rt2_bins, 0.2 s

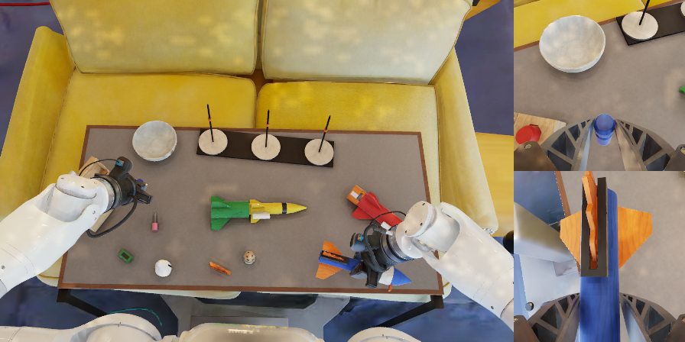R 257 -243 310, -7 36 -93, 96 -22 -16, 30. L 434 305 340, 52 -20 -83, -35 -94 0, 17. Camera -14 3 1459, 41 0 -91, 5 -100 2

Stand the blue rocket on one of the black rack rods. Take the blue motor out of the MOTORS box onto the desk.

0 128 128 128 128 128 128 255 127 119 120 131 135 125 211
